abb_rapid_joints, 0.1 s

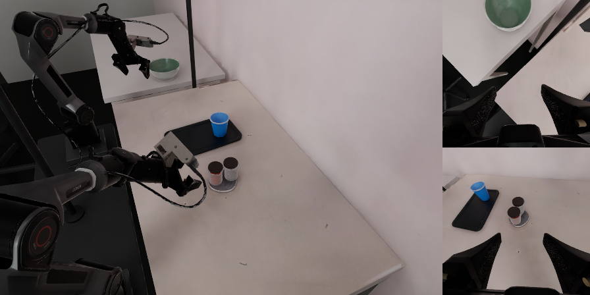R joints 55 73 -32 -69 31 96, 255 -110 137, 72 22 -66, 25 -97 -5, 80. L joints 37 80 -52 3 49 -13, 230 480 144, 21 24 -95, 76 -65 0, 94. Camera 142 -600 702, 29 67 -69, 92 -39 0
T_ROB_R: MoveAbsJ [54.9,73.2,-31.6,-69.1,31.3,95.9], vmax, fine, tool0;
T_ROB_R: g_MoveTo 80.0;
T_ROB_L: MoveAbsJ [37.0,80.0,-52.3,2.6,49.3,-13.5], vmax, fine, tool0;
T_ROB_L: g_MoveTo 93.7;

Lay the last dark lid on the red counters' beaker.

T_ROB_R: MoveAbsJ [55.2,74.3,-31.5,-70.4,33.4,96.5], vmax, fine, tool0;
T_ROB_R: g_MoveTo 80.4;
T_ROB_L: g_MoveTo 93.8;
